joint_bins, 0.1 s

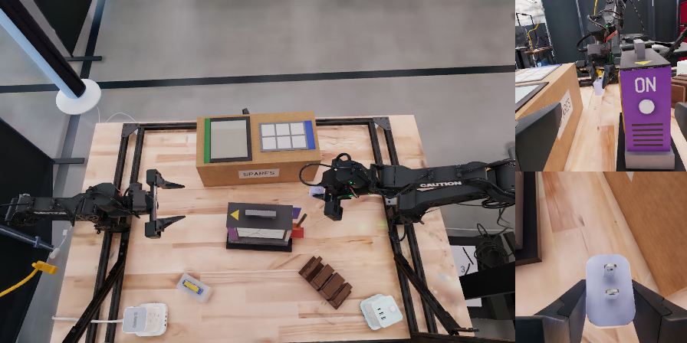R joints -13 58 21 -9 1 2, 67 -187 80, 18 67 -72, 96 -26 -1, 27. L joints -3 2 1 1 -5 7, 7 218 192, 5 -100 1, -99 -5 -12, 80. Camera -291 9 1034, 41 -1 -91, -3 -100 -1

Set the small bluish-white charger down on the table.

128 131 125 134 128 128 0 128 128 128 128 128 128 255
